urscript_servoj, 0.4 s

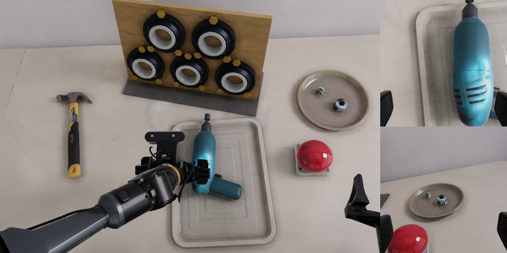R joints -16 1 -1 -3 17 8, 183 -335 198, 97 -15 -20, -18 -98 -10, 100. L joints -52 88 -48 29 37 -67, 258 94 129, 49 -8 -87, -9 -100 4, 100. Camera -1 0 877, 43 8 -90, 1 -100 -8
servoj([-0.2819, 0.0164, -0.0160, -0.0487, 0.2907, 0.1382]) # right
rq_move(0) # right
servoj([-0.9049, 1.5306, -0.8393, 0.5107, 0.6398, -1.1778]) # left
rq_move(0) # left

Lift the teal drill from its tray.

servoj([-1.0046, 1.6813, -0.9322, 0.5888, 0.6822, -1.3289]) # left
